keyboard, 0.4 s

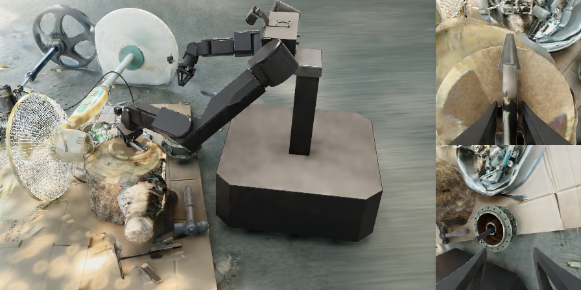R -171 1082 2093, -34 84 -42, 14 49 86, 54. L -357 1114 1661, -24 94 23, 72 1 70, 28. Base. Camera 1386, 0 56 83, 100 0 0

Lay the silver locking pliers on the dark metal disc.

L> a6 r4 s2 x28
